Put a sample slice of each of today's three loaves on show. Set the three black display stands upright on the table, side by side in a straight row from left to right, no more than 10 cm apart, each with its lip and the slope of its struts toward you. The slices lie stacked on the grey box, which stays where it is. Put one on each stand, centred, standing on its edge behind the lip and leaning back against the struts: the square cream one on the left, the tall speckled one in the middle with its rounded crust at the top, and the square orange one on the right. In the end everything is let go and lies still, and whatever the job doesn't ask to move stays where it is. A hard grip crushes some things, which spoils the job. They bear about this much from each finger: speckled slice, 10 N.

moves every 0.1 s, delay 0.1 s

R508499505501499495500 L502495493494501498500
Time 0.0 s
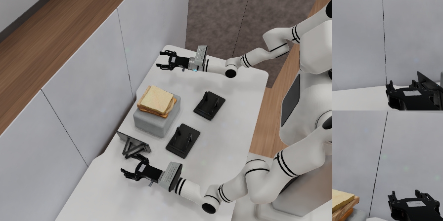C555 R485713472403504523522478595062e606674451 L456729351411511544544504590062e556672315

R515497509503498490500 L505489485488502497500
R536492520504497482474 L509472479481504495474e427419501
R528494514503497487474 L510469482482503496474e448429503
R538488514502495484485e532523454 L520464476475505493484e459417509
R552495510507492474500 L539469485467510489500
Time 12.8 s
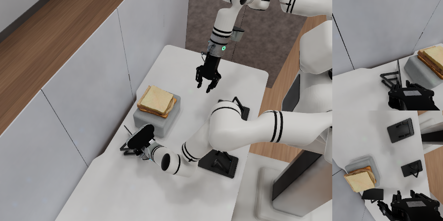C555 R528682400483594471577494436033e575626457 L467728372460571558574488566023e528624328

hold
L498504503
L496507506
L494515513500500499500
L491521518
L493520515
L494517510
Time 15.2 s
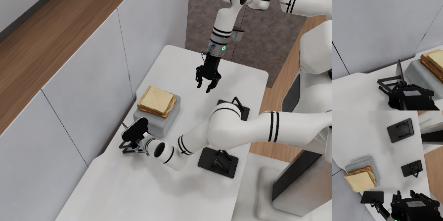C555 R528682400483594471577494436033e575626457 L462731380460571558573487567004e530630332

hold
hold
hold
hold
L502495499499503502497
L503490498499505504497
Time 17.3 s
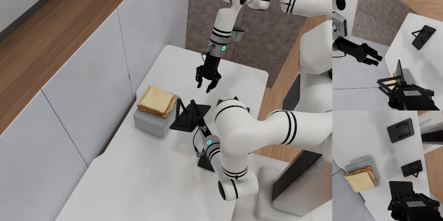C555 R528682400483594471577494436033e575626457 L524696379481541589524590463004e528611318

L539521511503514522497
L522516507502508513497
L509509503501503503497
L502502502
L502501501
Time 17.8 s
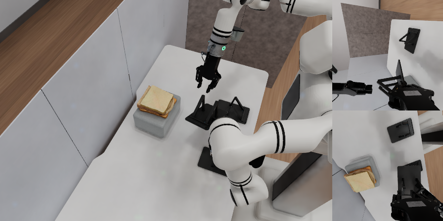C555 R528682400483594471577494436033e575627457 L537702382487535593493593464004e527626318

hold
hold
R499505497498499497500
R499510493495498494500
R498520489494498493500
R498527486494498493500
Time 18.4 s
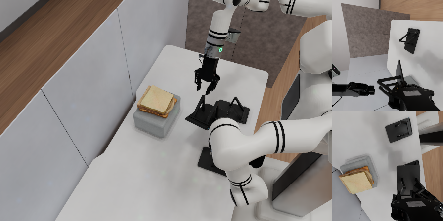C555 R527685398488593467578488439033e574628455 L537702382487535593493593464004e527626318

R500524489497500496500
R500517492
R500508496500500500467
R500503498499500499467
R500501500500500499480
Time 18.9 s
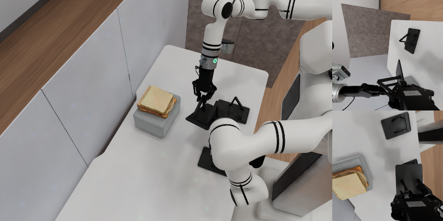C555 R527694394492593463578482440015e574633452 L537702383488535593493593464004e527626318

R500500500500500500492
R500500500500500500491 L501497493500500500524
R500500500500500500491 L502495486500500500524
R501502500501498501491 L496487476499496494517
R503504500501495502491 L491480470499492488500
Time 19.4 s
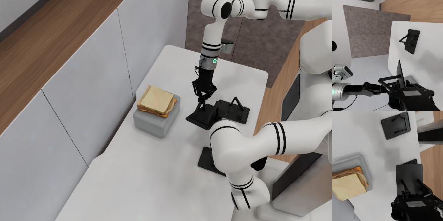C555 R527694394493593463578482440010e574633452 L538700379488535593495593465025e527624316

R513515497505482506491 L469481486499486477480
R521526496509470509491 L451485502498480466480
R533535492510461509491 L438490518500477467488
R541538486510455507489 L430497524501474469494
R543539485510453505492 L428504529502473469492
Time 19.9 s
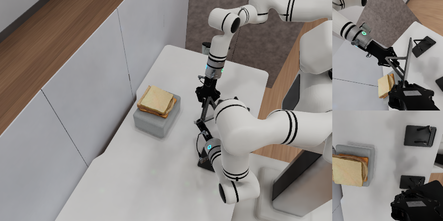C555 R532705395490596474598505480011e575637453 L522698376483548586559575469016e528608318

R548540483511451503488 L425503534504471471490
R500500500500500500484 L500500500500500500500
R500500500500500500487 L500500500500500500505
R490500510504490506500 L505513491497495490506
R509506496501494499500 L492501501
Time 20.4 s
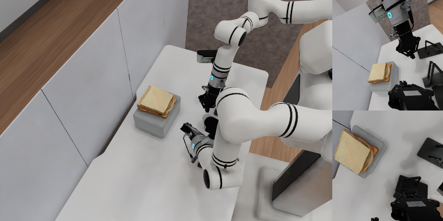C555 R535712395489598482598514517000e575640452 L513704377482557580582553481007e529606323

hold
hold
hold
hold
hold
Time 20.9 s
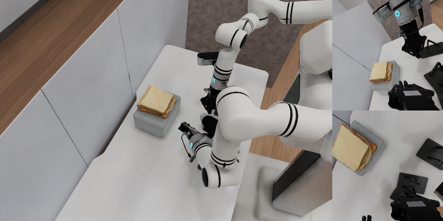C555 R536713395490598482597513520000e575640451 L512704378481557580583553481009e529606324

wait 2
R503500500500507499500 L492500501501496496500
R506501500500514497500 L484500503501492492500
R512506500501528494536 L467505514502484486500
R516511500501540491536 L453510524504478479500
R518515497501542491526 L449514532505476478500
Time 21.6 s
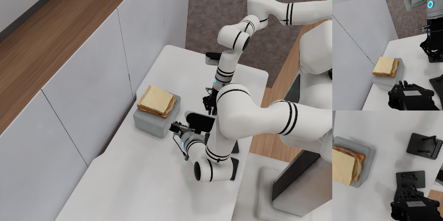C555 R540714395491599485599506485019e575642449 L501706381477559578593536500009e529607326

R518518498502544491507 L450519535505475479500
R518520498502544492500 L462519533505479482500
R517520499503544493500e501509489 L471518528504483485500
R516521498504544494500e500507488 L485513514501490492500
R513520498504544495500 L495505505500498498500
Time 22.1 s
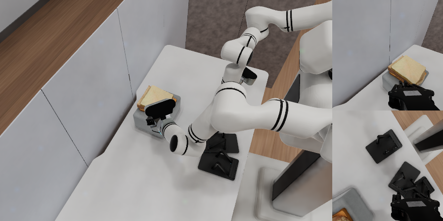C555 R548723394497600494552496414035e576648443 L481715396468562572592501540009e530615334

R511518498503537496500 L499502501
R510517500503530496500
R505510500502517498500e499499496 L501502499
R502504500501506499500e496493501 L501501498
R498500503 L501501498
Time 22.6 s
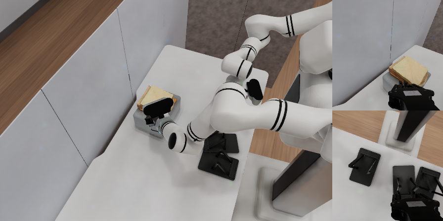C555 R553731392501600499501499400035e577652438 L480715397468562572591499541009e530616335

R499500503
R500501502
R500500502
R499500502
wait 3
R500506501
R501512501
R501523501 L500500500500500500496
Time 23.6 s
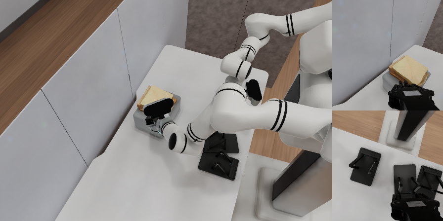C555 R552732393500600500499500400035e576651439 L480716397469562572591499540009e530616335

R501531500500499501500
R502526500e501502498
R503518498e498497498
R498508501501500500465
R499503501501501500465
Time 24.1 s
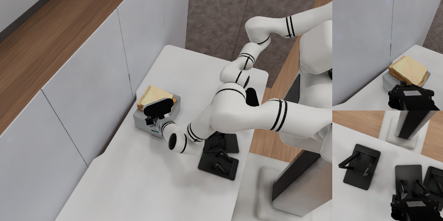C555 R552743394500600500500500400028e577653438 L480716397469562572591499540002e530616335

R501497498500500500479
R501494499500500500491
R500485499500500500491
R499477499499500500491e491481506
R498483499e492482505
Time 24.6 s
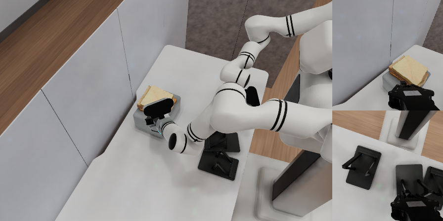C555 R553740393501600500500500400010e576651438 L480716397469562572591499540002e530616335

R496492502
R499497500
hold
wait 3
R498499505
R497499510500499500491
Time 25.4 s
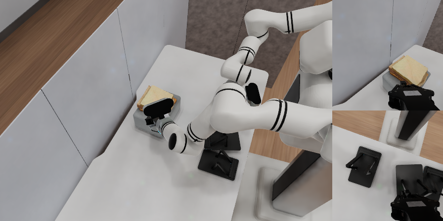C555 R552736394500600500500500400010e575647440 L480716397469562572591499540002e530616335

R491498519500488500491
R487497524500478500491
R482498523501470501491
R483498517500461500491
R485498508500459500491
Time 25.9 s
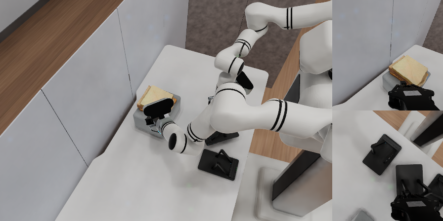C555 R547735403500600500541500409010e574644445 L480716397469562572591499540002e530616335

R486499504500459501491
R491500497500458501491
R494500495500459500491
R500500489500458500491
R503501486500458500491
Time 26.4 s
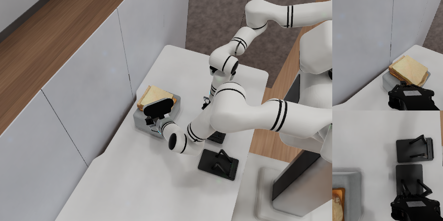C555 R542734403500600500595500468010e573640443 L480716397469562572591499540002e530616335

R509502482500456500491e496493491
R512502482500457500491e496493492
R516502482500457500491
R519504482500457500491
R523505482500456500491
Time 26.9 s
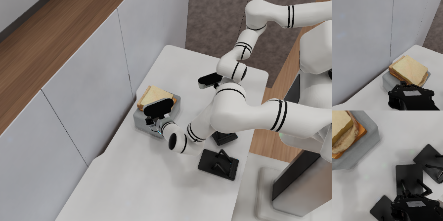C555 R548735394500600500588500548010e571638439 L480716397469562572591499540002e530616335

R525505484500456500491
R524507487500463500491
R521509490500470500491
R513512494500482500491
R506514497499494500491
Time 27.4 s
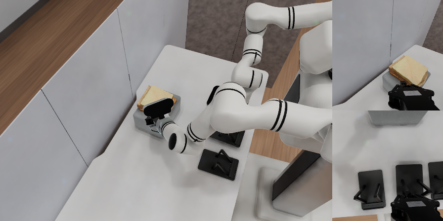C555 R559739388500600500537500593010e571639437 L480716397469562572591499540002e530616335

R502513500
R501510500
R500506499
R500503499
R500495500500500500525
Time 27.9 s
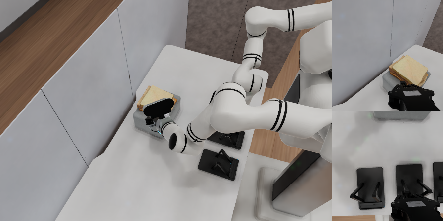C555 R560743388500600500536500593010e571640437 L480716397469562572591499540002e530616335

R500488500500500500525
R498473501500500500519
R497463502
R490463510
R485467518
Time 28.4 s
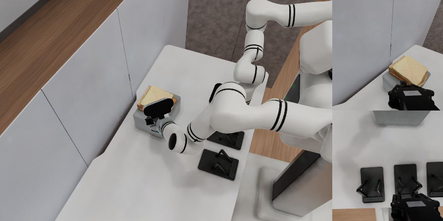C555 R560731388501600499536500593033e570635439 L480716397469562572591499540002e530616335

R479474526500502503508
R476480530499503505508
R475486533497510513500
R473488533494517521500
R476492534491517524500
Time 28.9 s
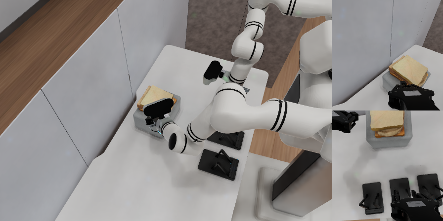C555 R547720402486599497546510588041e575628454 L480716397469562572591499540002e530616335

R476493534489518526500
R479496533486518525500
R480498531484517525500
R481502533482517523500e572545536
R482505532480516522500e581547523
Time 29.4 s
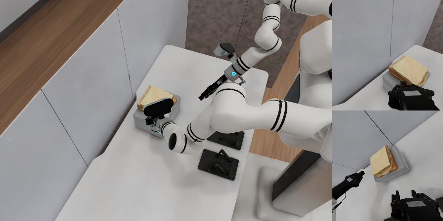C555 R531715418437576487555556562041e598640476 L480716397469562572591499540002e530616335

R479508534479514523500
R478511533477513522500
R478517529476511521500
R477520523476509521500
R486525514480507513500
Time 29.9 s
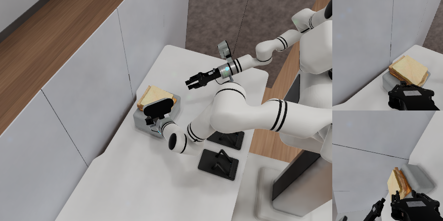C555 R516714433408533480529593523041e637668468 L480716397469562572591499540002e530616335

R491521506481506510500e489533415
R496512497487504504500
R497501494495501501500
R499500498
hold
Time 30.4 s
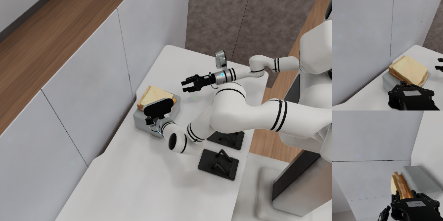C555 R512720435404519480519598504041e639683439 L480716397469562572591499540002e530617335

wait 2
L496503503
L492506505
L489512512
L488517517499500501500
L498513519
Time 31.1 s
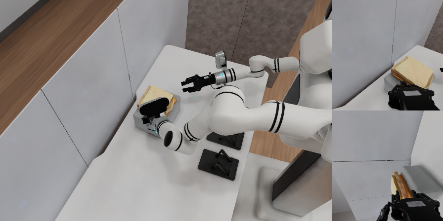C555 R512720435404519481519598503041e639683439 L475719402468561572591500541002e530621337

L508509518
L513502519
L515499517
L516499516
L516499516
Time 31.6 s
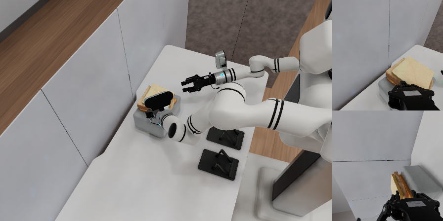C555 R512720435404519481519598503041e639683439 L480721409468562572591501541002e532623342

L515500514
L512500512
L507500506
L503499502
L496496490
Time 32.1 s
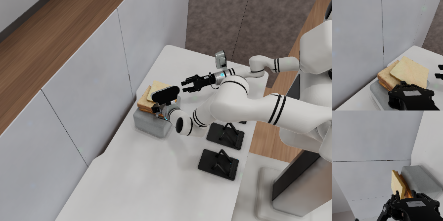C555 R512720435404519481519598503041e639683439 L485721414468562572591500541002e533621344

L490491480
L487489472
L489488470
L493492480
L496496491
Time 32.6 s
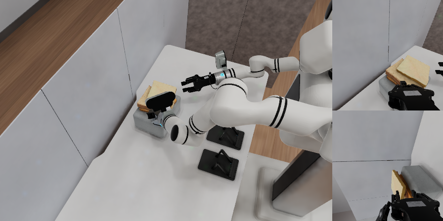C555 R512720435404519481519598503041e639683439 L480715402468562572591500541002e531617339

L500499498
hold
hold
hold
R496501500
R492503500
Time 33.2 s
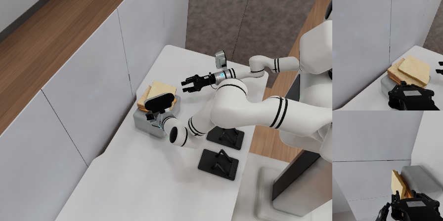C555 R512720435404519481519598504041e638683439 L480715402468562572591500541002e531616338

R483503497
R476503496
R474500494
R475498493
R483498495e485498507
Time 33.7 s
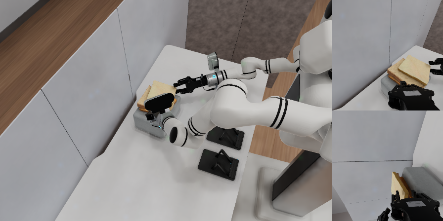C555 R502722434404519481519598504041e629684439 L480715402468562572591500541002e531616338

R490498497e492498508
R496499499501500499479
R498495499501500500479
R498491499500500501487
R499491500
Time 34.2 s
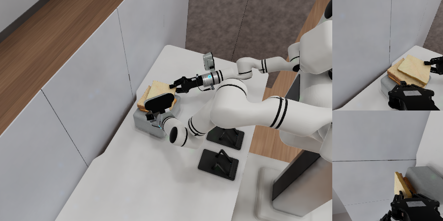C555 R498720433404519481519598503021e626683441 L480715402468562572591500541002e531616338

R499487499501500500488e505496517
R499483500501499500488e506495521
R500484500501499500494
R500483501
R501490499
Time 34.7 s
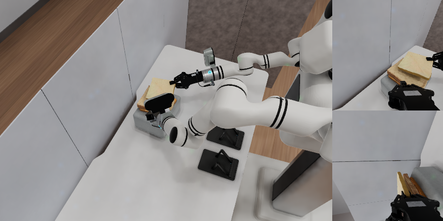C555 R498713433404519482519598504010e628682446 L480715402468562572591500541002e531616338

R500496500
hold
hold
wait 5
R507495497498500495500
R514489494496501490500
